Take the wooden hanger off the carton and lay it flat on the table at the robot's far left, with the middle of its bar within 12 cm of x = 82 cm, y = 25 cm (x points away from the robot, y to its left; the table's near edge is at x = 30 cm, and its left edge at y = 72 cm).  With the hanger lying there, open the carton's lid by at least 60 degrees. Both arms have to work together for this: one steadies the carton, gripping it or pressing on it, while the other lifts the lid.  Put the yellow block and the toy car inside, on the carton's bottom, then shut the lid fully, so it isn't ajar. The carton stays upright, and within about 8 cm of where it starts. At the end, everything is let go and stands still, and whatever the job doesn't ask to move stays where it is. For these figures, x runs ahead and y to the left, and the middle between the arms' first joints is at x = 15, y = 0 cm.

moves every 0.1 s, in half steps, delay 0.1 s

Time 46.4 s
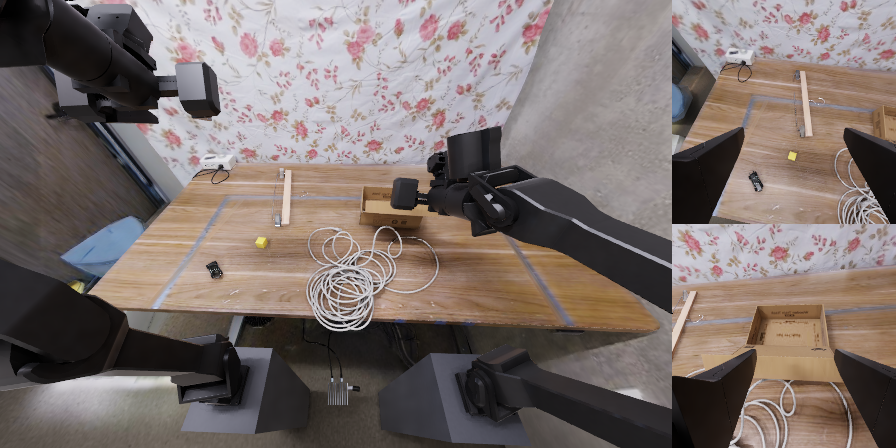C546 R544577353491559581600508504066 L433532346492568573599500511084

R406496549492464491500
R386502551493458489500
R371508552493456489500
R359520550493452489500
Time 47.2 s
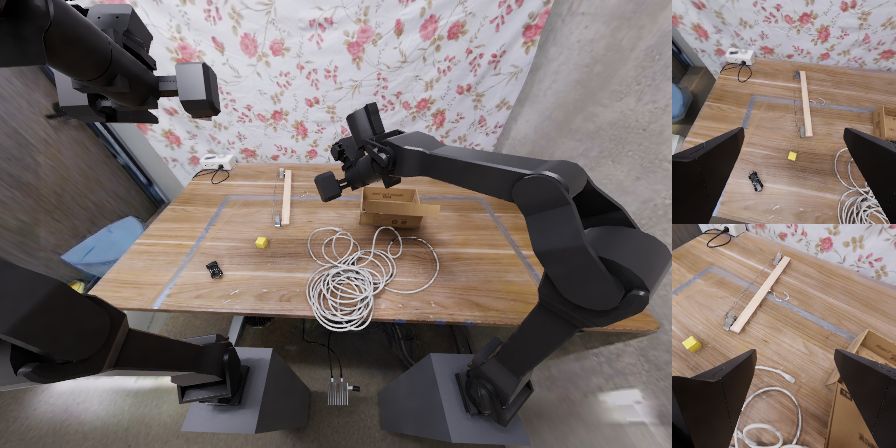C546 R492587370455569557579500561066 L433532346492567573599500511084

R338572499497448491500
R346580487496450492500
R357582474497452495500
R374580467499456497500
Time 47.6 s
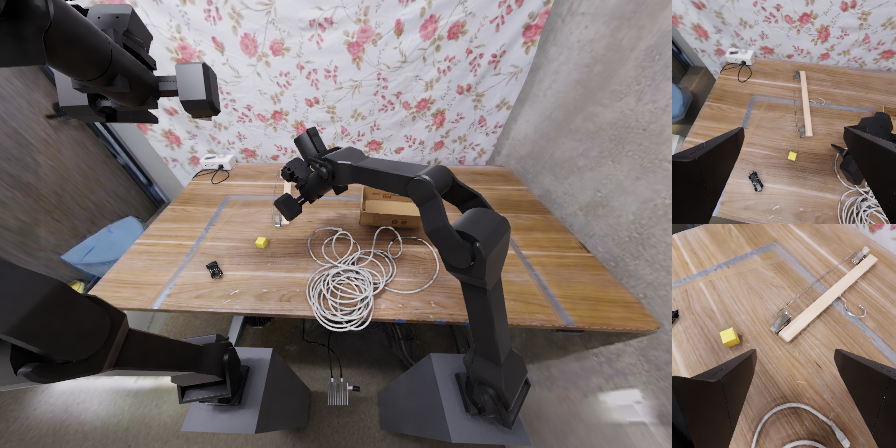C546 R458605366441573534549499587066 L433532346492567573599500511084

R392578462499462497500
R409570462499468497500
R429558466501474498500
R450542473500480500500
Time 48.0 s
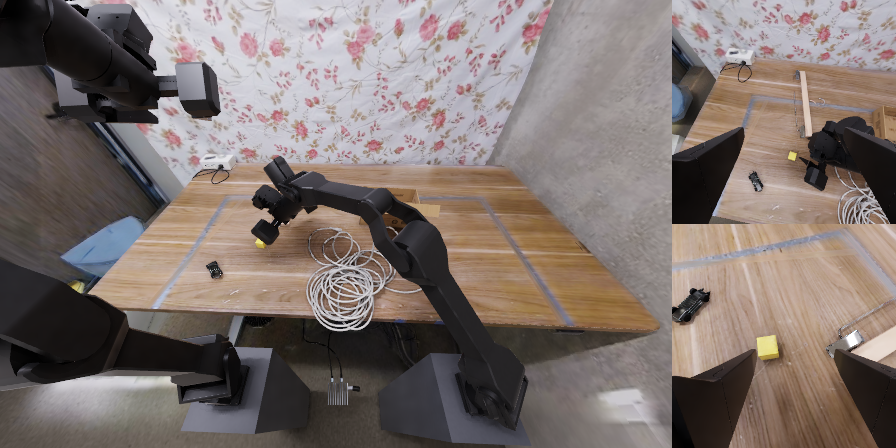C546 R442618359436574521531500595066 L433532346492567573599500511084

R472526482500488500500
R490508492
hold
hold
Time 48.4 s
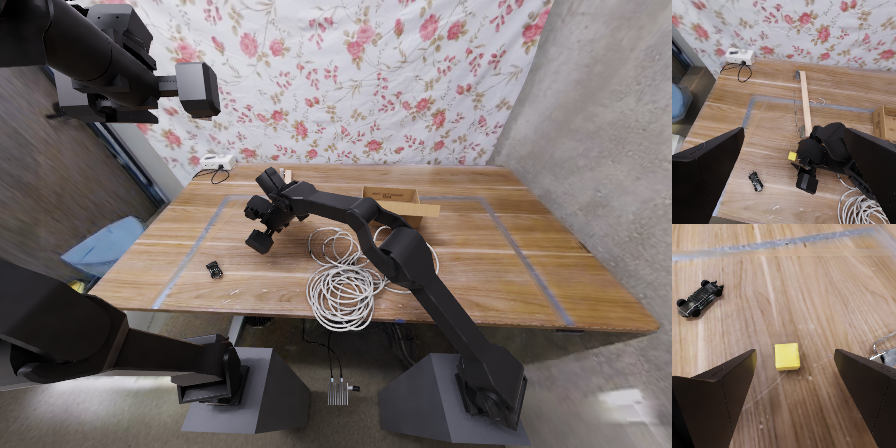C546 R439621357435574517526500597066 L433532346492567573599500511084

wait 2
R496512501
R491522501500498500500
R488528498
R488528498
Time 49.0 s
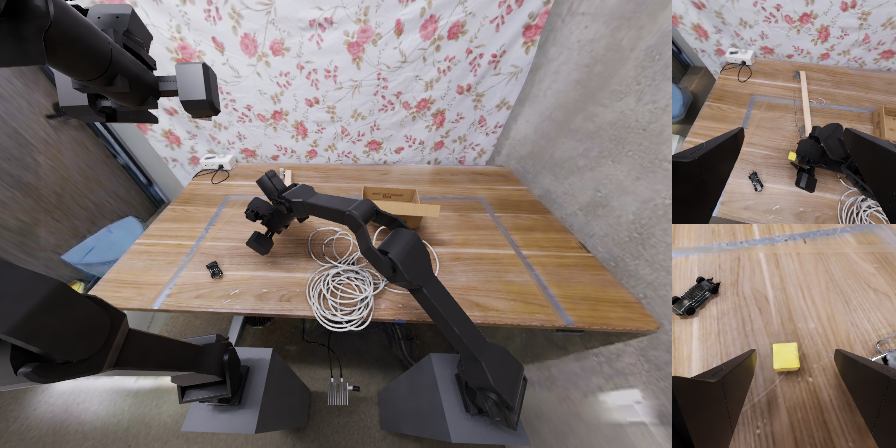C546 R438625357435574517525500597066 L433532346492567573599500511084

R488526498500496500500
R490528499
R490528499
R492524499
